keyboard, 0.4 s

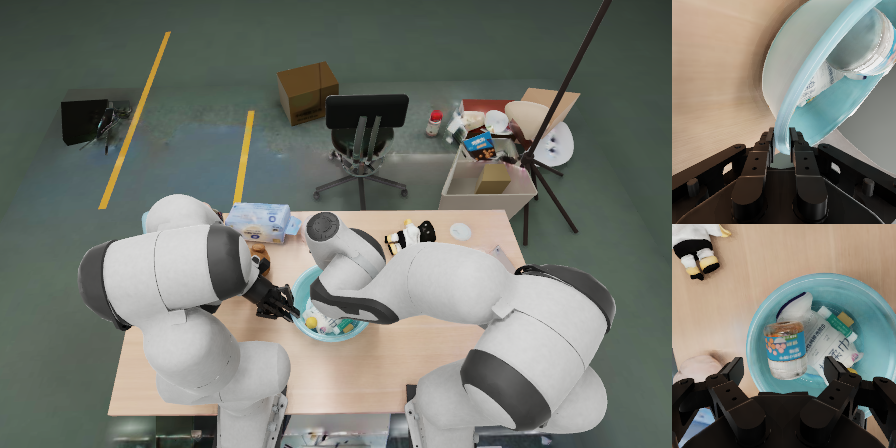R 19 973 470, 11 98 15, -12 17 -98, 85. L -112 1054 382, 71 62 -33, 71 -62 35, 15. Camera 1147, 1 84 55, 100 -1 0

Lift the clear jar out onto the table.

R> a12 r1 s8 i2 q2 l1 L> x15
